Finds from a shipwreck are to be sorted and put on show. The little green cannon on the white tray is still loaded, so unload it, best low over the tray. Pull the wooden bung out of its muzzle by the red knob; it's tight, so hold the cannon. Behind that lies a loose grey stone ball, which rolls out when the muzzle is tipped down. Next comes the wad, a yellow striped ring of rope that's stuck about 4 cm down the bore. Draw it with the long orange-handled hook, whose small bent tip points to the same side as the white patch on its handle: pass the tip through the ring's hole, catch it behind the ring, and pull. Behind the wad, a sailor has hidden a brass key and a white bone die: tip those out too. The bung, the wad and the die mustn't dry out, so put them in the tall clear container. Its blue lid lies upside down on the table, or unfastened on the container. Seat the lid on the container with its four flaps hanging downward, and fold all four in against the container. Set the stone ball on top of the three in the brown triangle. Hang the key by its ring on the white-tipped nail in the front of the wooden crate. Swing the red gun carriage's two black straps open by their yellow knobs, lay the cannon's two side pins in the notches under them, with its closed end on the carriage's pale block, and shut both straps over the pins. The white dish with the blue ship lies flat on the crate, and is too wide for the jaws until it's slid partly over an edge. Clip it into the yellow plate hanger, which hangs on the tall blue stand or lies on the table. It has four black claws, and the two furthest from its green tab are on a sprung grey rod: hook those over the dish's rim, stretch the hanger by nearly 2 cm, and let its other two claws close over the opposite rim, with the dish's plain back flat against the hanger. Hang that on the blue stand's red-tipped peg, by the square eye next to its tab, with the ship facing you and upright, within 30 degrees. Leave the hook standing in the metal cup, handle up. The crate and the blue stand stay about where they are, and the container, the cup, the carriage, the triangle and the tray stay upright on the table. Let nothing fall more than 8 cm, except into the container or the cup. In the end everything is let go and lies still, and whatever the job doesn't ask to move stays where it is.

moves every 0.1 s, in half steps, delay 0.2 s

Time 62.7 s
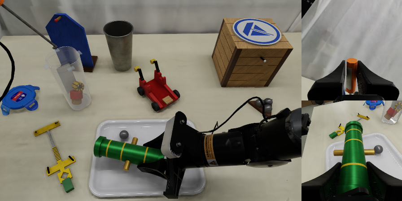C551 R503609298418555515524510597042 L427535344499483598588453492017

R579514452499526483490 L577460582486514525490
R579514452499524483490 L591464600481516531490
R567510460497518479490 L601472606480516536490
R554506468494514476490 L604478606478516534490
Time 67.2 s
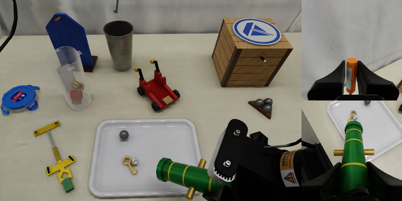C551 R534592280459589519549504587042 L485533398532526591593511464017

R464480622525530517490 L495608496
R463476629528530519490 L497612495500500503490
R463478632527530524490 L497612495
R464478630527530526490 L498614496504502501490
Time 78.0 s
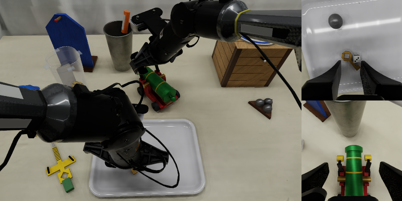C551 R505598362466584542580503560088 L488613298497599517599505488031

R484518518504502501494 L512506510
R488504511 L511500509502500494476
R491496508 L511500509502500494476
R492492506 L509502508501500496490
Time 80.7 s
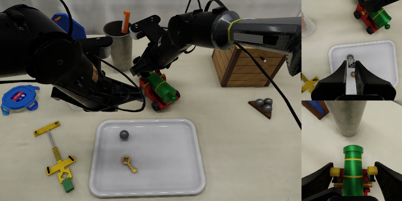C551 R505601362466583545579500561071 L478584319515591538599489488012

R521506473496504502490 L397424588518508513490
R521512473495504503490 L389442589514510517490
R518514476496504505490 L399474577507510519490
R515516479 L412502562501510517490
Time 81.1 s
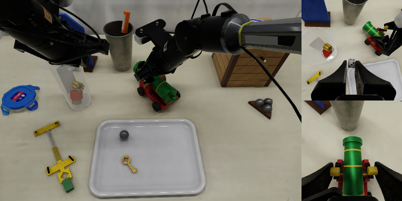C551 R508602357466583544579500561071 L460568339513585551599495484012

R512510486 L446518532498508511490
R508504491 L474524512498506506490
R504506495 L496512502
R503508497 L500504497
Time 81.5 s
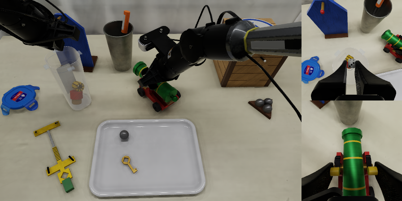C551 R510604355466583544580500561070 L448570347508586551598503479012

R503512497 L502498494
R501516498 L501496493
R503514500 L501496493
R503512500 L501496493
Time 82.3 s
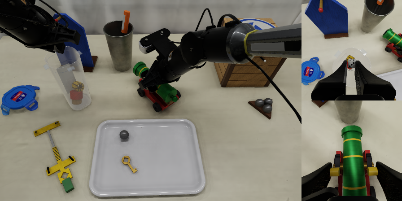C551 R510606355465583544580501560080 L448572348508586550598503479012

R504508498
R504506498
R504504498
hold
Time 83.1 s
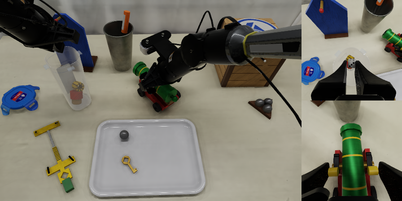C551 R511607354466583544580502559085 L448571347508586551598503479012

R521440473
R518448476
R512468484
R508484488
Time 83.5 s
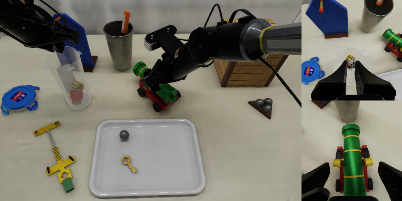C551 R513600351465582545581502559085 L448571347508586551598503479012

R505490491
R504492493
R502490494
R502490494
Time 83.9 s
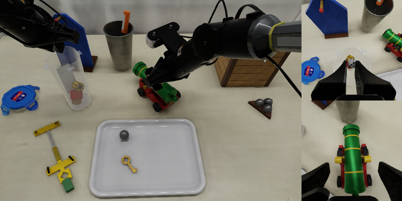C551 R514599350465582544581502559085 L448571347508586551598503479012

R501492496
R501496498
hold
hold
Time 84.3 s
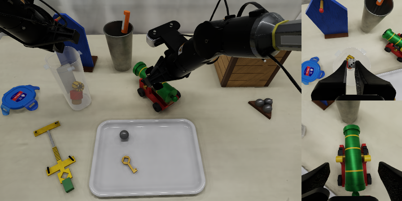C551 R514598350465583544580502559085 L448571347508586551598503479012

hold
hold
R487494484500498500500 L500498500500500500521
R476490466498494499500 L500498500500500500521
R451492431496486499489 L500498500500500500515
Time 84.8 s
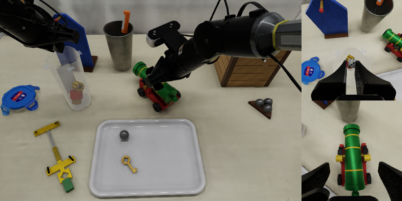C551 R514597349465583544580502559085 L448571347508586551598503479017

R430494400494480498489
R422514382490476494480 L502488501
R423534378488476490484 L500476500
R430558385486476485479 L502464501
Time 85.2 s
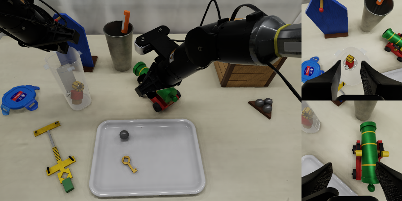C551 R507596339463584540575502566071 L448571347508586550598503479032

R438574391485478484486 L500456503
R454572418487482484494 L489456504508496499515
R469566439489488485500 L476456503514492499515
R485544466492494491500 L442444506527480497524
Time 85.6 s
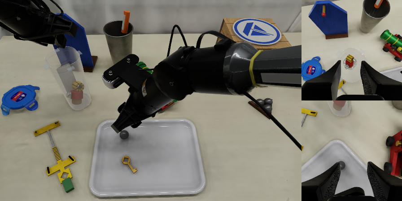C551 R495602321463588529565502576047 L448566347508586550598503479036

R495526485495498496500 L410432507538470496518
R498514493 L386462507537462497525
R498512496 L376494506530458499518
R498512496 L387550503513462500523
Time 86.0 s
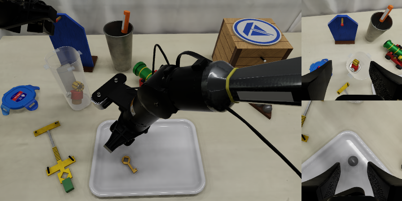C551 R492607316466591525562502578047 L436556346503576565600502493073

R498512496 L399588500500466500516
R498512496 L416614499487472500510
R500508497 L429632500480478499500
R498504499 L438638499476480498500
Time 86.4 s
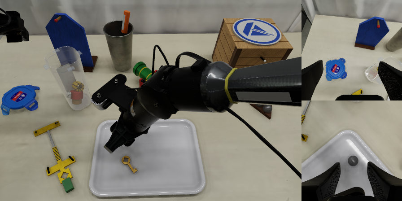C551 R492608315467591525562502578047 L420566345490575566599502513096

L443638499476482498500
L456610499481486497500
L466584500487490500500
L480546504494496500500
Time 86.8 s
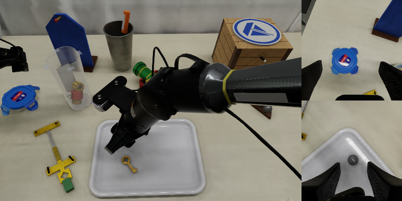C551 R493609315467591524562502578047 L411588343485584553597502524098

L490522505
L495508506
L496506505
L496506505
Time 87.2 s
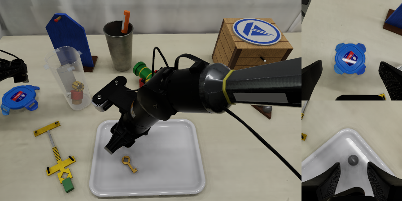C551 R493609315467591524562502578047 L407595343484586548596503527098

L499506504
L500504503
hold
hold
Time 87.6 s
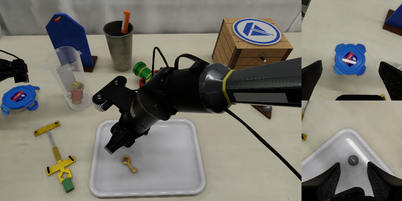C551 R493609315467591524562502578047 L407596343484586549596503527098

hold
R499510502 L499514502
R496520502 L499526504
R490536505500500500491 L496548510500500503500
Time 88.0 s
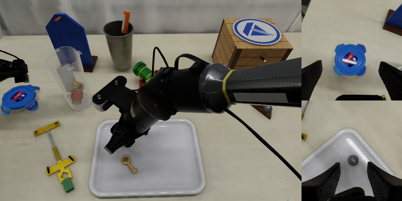C551 R492609315467591524562502578047 L407596343484586549596503526098

R489546506500500500491 L494566513500500506500
R488540508 L494572516
R488530508 L498570517
R489512506 L501556517503500497500
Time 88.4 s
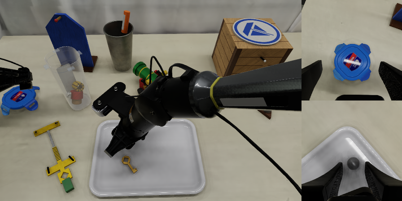C551 R492615316467592524562502578038 L406605345482586548596506526098

R492500506 L503544515
R493494505502500501478 L502526510
R495494503502500501478 L499514507501498496500
R496496502500500500490 L500504506
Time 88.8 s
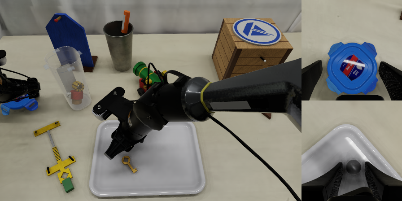C551 R491618317468592524562502578032 L406615347482586548597505525098

R496496502500500500493 L499500504
R497496500500500500494 L499496504
R500500500500500500494 L497496503
L497496503500498500482
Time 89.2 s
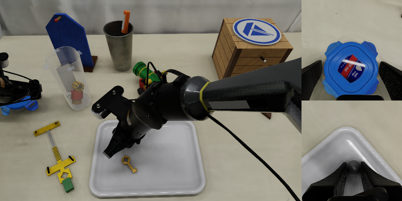C551 R490618317467591524562502578023 L406616347483586549597504525098

L499496504500498500482
L499496504500498500491
L497496503500498500493
L497498500500500500493
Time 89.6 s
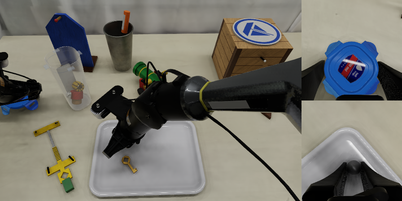C551 R490618317467591524563502578023 L406616348484586549597504526088

L498500499500500500493
hold
L498500499498496499490
hold
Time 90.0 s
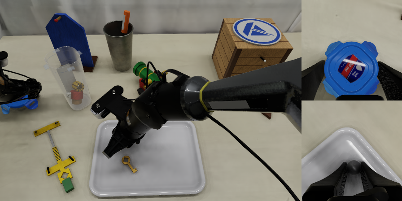C551 R490618317467591524563502578023 L406616348484586549596504526088

hold
hold
hold
hold
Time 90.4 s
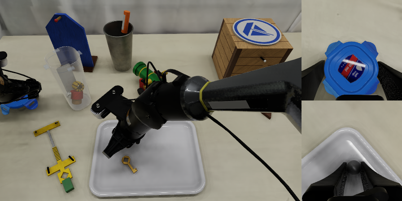C551 R490618317467591524563502578023 L406616348483586548596503528088

R501488498 L502488501503500500490
R501476498 L502476501504500501490
R501466498 L500460500509500502490
R499452502 L500448500510500504490
R512444510503504503504 L504446495510502504490
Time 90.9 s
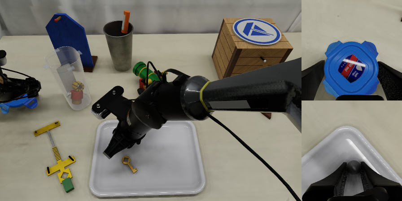C551 R491617316468592523563502578023 L406614348483585549596503528088

R530442518505506504490 L508450491507502504490
R565428529506516505490 L522420487510506506490
R598416540508522507504 L534388482513510506490
R620408545506530508500 L544362480519512503490
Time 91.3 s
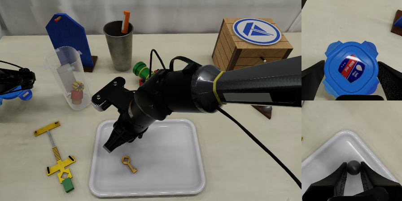C551 R493610317467591525564502577023 L405605348481582554596504528088

R628406547509532508500 L548354478520512501490
R634414544509534508500 L551352475524512500490
R638424542508536507500 L553348475528514501490
R645442540506538505500 L560348473528516501490
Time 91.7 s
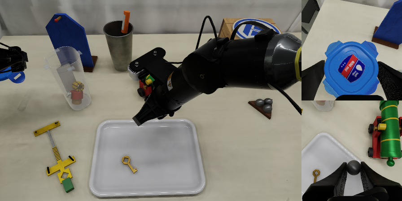C551 R511596324468588534576502565023 L412582346483575564597503523088

R649454539503540503500 L566352470527518502490
R653476534498542499500 L582384457516524500490
R655494531495542496500 L595414448503530500490
R655518525488544495500 L602486440479534503490
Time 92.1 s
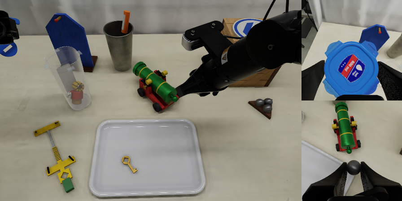C551 R535587331475586544589502546023 L421558341489564576599501514088

R652534523484544494500 L602544434461534503490
R647554519480542496500 L585588438449530507490
R643572515474542496500 L570604447448526508490
R636582511471540496500 L546582465462518507490
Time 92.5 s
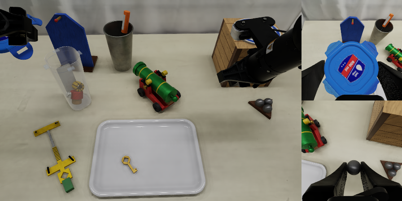C551 R560589335489589543598502521023 L437555332501573569600502496088

R630584512470538498500 L528554479475512505490
R601566511477530499500 L513526488487506502490
R579550507484522500500 L508514494494502500490
R544526504492512501500 L505506497
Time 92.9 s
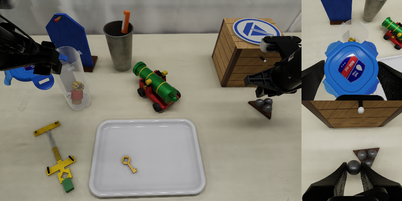C551 R583604335499596528600502495023 L445567327505586551599504485088

R523508504497506500500 L504504498
R507500504 L504506498
R503498503 L503506500
R503498503 L503504500
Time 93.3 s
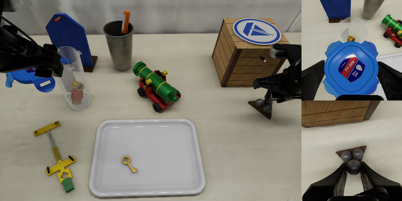C551 R588607336500597524599502490023 L445567327505586551599504485088

R503498503
R503498503
hold
hold
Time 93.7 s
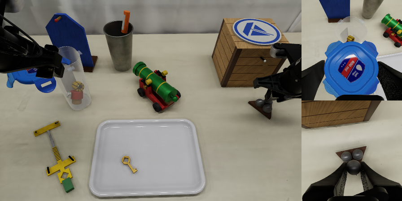C551 R588607336501597525599502490023 L445568326505586551599504484088

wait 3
R497506503 L501500511
R496512505 L503502521
R496522507 L506502548502498501490
R494526510 L509498569503496500490
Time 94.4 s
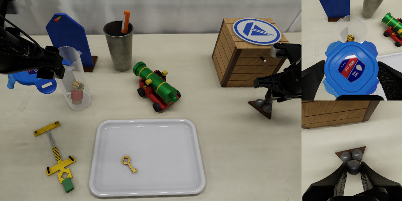C551 R588607336501597524599502490023 L445569327505587549599504484088

R495524512 L510496583504494498490
R495520509 L508494589504494498490
R496512507 L507500580506494500490
R495508503 L505504571506494500490
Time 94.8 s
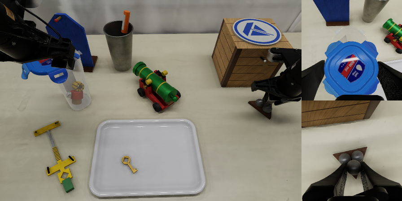C551 R588611337500597523599502489023 L448571338504587548599503486088

R496504502 L501514548504496501490
R496504502 L497520531
R497504500 L494516516
R496504499 L494512510
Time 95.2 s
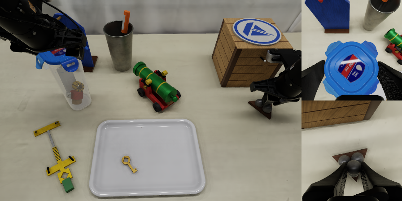C551 R588612337501597524599502489023 L450575346503587549599503488088

R496502499 L492506506
L492502503
L493502502
L492502501
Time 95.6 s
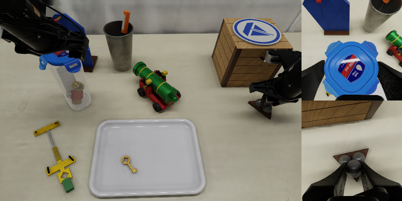C551 R587612337500597524599502489023 L450576347504586550599503488088

L492502501
L492504501
L493502502
L494502500
hold
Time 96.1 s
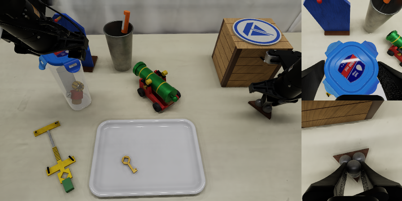C551 R587612337501597524599502490023 L450576348503586550599503488088

hold
hold
hold
R502500501500500500515 L500504500
R502500501500500500515 L500506500
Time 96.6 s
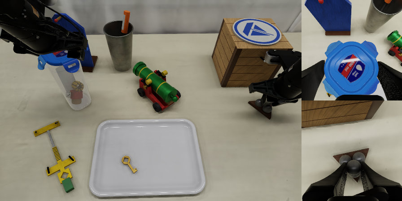C551 R587612337501597524599502490023 L449576348503586551599503488088

R502498501500500500509 L500510500
L501514498
R500486500 L500516497
R500474500 L501518496
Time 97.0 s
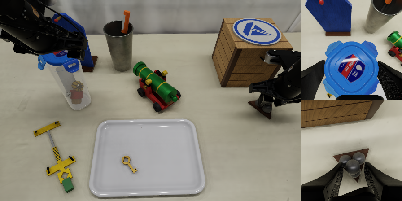C551 R587612337501597524599502490037 L449576348503586552599504488088

R500452500 L501518493
R500436500 L502518491
R498442499 L501518490494498498490
R495456496 L501518490493498499490
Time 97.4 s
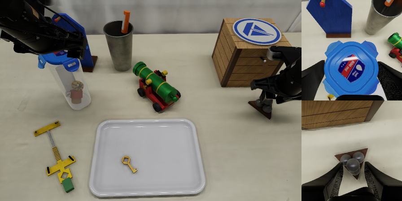C551 R587608337501597525599502490037 L449576349503585553599504488088

R466480487493494502500 L501518490493498499490
R439494479490490502500 L502518489493498499490
R398504465485482503500 L502518489493500499490
R372508456482478503500 L501516490493498499490
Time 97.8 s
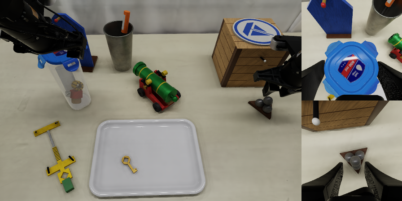C551 R583602337499597523600502493037 L448576349503584553599504488088

R358512444480474501500 L501516490493500499490
R356512437479474500500 L501516490493500499490
R360514432480474499500 L501516490493500499490
R363516429481472497500 L502516491493498499490
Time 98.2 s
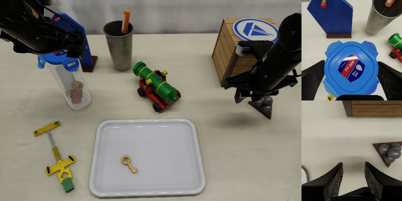C551 R561603331495599515600504508037 L448576349503584553599504488088

R363518429483472496500 L502516491493498499490
R363518429484472494500 L504516490493498499490
R366518426485474493500 L504516490493498499490
R368516426487474491500 L504516490493498499490
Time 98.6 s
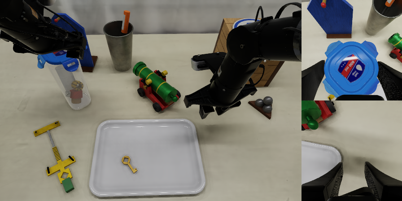C551 R540604321494600508597504523037 L448576349503584553599504488088

R372516422489476491500 L502516491493498499490
R374518420491476492500 L504516490493498499490
R376518417492478493500 L504516490493498499490
R379516417492480493500 L504516490493498499490
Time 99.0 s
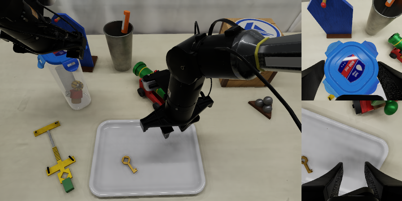C551 R514606309497600502592502540037 L448576349503584553599504488088

R407514430495486493500 L504516490493498499490
R432510444497490495500 L502516491493498499490
R469508468497496495500 L502516491493498499490
R492506488 L504516490493498499490
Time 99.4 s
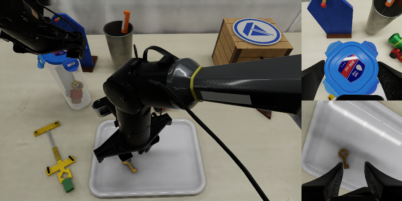C551 R496608297498600500586502550037 L448576349503584553599504488088

R504504498 L504516490493498499490
R507504498 L504516490493498499490
R507504498 L504516490493498499490
R506504500 L502516491493498499490
